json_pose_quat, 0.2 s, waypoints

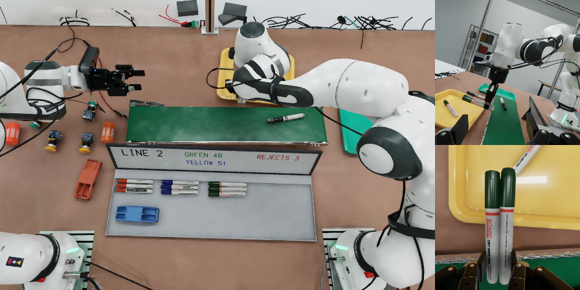R 570 -126 120, 0 -3 -100, -6 -100 3, 34. L 547 229 258, 0 -100 0, -94 0 34, 76. Camera 7 3 1092, 34 -3 -94, -1 -100 3
{"right": {"position": [0.570, -0.126, 0.120], "rotation": [0.014, 1.000, -0.028, 0.001], "gripper": 0.034}, "left": {"position": [0.547, 0.229, 0.258], "rotation": [0.580, 0.580, -0.406, 0.404], "gripper": 0.076}}

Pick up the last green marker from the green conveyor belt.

{"right": {"position": [0.630, -0.168, 0.127], "rotation": [0.001, 0.975, -0.224, -0.002], "gripper": 0.000}, "left": {"position": [0.546, 0.229, 0.258]}}
